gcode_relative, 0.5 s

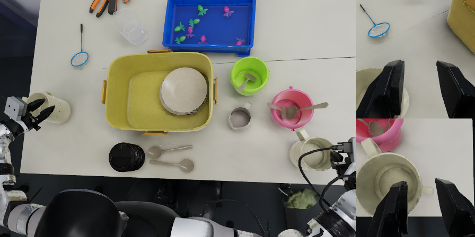R 171 -479 169, 54 2 -84, 4 -100 0, 33. L 315 346 177, 70 -42 -58, -54 -84 -3, 33. Camera 149 -200 874, 16 18 -97, 1 -98 -18

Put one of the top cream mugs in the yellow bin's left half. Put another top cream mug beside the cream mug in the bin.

T1 G91 G1 X0.0 Y0.0 Z0.0 A0.0 B0.0 C0.0 S33.9
T2 G91 G1 X-1.1 Y14.5 Z-6.8 A0.3 B3.5 C6.4 S32.4
